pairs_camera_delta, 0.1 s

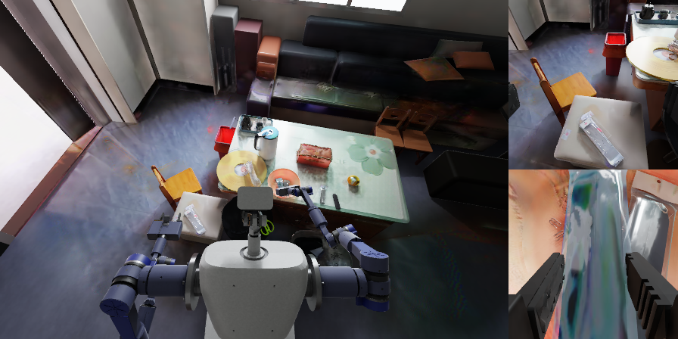R 212 144 1655, -17 2 99, 97 -18 17, 33. L -449 248 1238, -2 -56 83, 100 4 5, 82. Camera 1504, 3 -56 -83

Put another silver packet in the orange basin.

R: position x=+0 y=+0 z=+0 rotation rx=+0.0 ry=+0.4 rz=-0.3 grip=+25 | L: rotation rx=+0.1 ry=+0.0 rz=+0.0
